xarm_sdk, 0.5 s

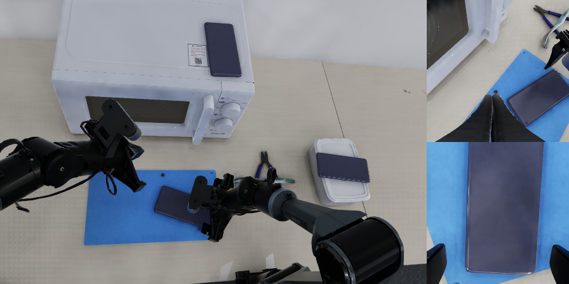R 190 -187 41, 8 25 -97, 94 -33 -1, 90. L 275 -11 216, 38 -57 -73, -82 -57 3, 0. Camera -5 -10 867, 41 -22 -88, -8 -98 21
right.set_servo_cartesian([190.0, -186.7, 40.9, -179.3, -15.2, 70.5])
right.set_gripper_position(763)
left.set_servo_cartesian([275.4, -10.8, 216.1, 177.8, -43.1, -53.6])
left.set_gripper_position(0)

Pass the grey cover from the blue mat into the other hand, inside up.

right.set_servo_cartesian([190.0, -187.2, 21.2, -179.9, -14.7, 70.3])
right.set_gripper_position(756)
left.set_servo_cartesian([275.4, -10.7, 215.9, 177.9, -43.1, -53.7])
